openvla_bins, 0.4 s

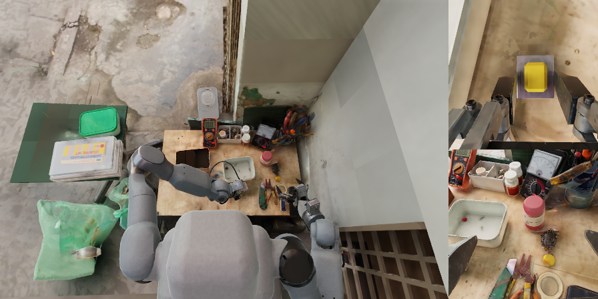R 291 153 1094, -27 -52 81, 95 -29 13, 101. L 91 238 1304, 37 18 91, 37 87 -32, 34. Camera 1337, 0 -35 -94

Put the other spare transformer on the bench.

128 128 128 128 128 128 255 128 131 133 128 128 128 122
